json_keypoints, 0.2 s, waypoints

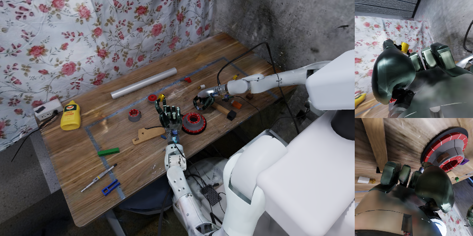R 485 -60 38, -9 69 -72, -99 -1 11, 0, tips 46 -151 236, 44 -158 234, 37 -138 147, 59 -137 142, 72 -143 123. L 500 163 267, 58 -12 81, 48 -75 -45, 69, tips -40 134 233, -40 218 231, -9 153 138, 12 156 132, 27 165 118. Camera -57 482 1002, 47 -35 -81, -59 -80 0
{"right": {"points": [494.9, -143.1, 123.9, 494.5, -60.0, 36.8, 474.7, -60.2, 39.0], "thumb": [46.2, -151.3, 236.1], "index": [43.8, -157.7, 234.2], "middle": [36.8, -137.6, 146.5], "ring": [59.1, -137.0, 141.9], "little": [72.5, -143.1, 123.0]}, "left": {"points": [430.6, 177.0, 170.0, 521.2, 129.2, 246.8, 478.3, 196.2, 287.2], "thumb": [-40.2, 133.8, 233.5], "index": [-40.0, 218.2, 230.5], "middle": [-9.2, 153.0, 137.5], "ring": [12.3, 155.6, 131.6], "little": [26.6, 165.2, 118.3]}}

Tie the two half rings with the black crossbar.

{"right": {"points": [494.5, -143.1, 124.0, 494.3, -60.1, 36.7, 474.4, -60.2, 38.9], "thumb": [46.3, -151.4, 236.0]}, "left": {"points": [431.8, 178.5, 151.8, 512.1, 147.2, 238.4, 489.8, 181.9, 259.3], "thumb": [-40.4, 133.3, 233.5], "index": [-39.8, 217.9, 230.6], "ring": [12.3, 155.7, 131.5]}}
